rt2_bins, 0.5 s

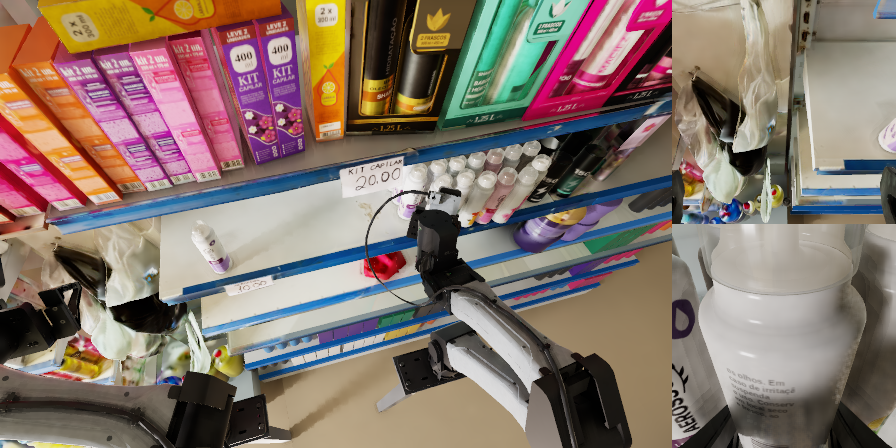R 300 -316 82, 84 -48 -27, -49 -87 1, 44. L 190 388 253, 83 0 -56, 1 -100 1, 98. Camera -81 18 707, 53 -14 -84, -25 -97 0

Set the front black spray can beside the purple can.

0 124 130 138 128 128 127 255 128 128 128 128 128 128 0
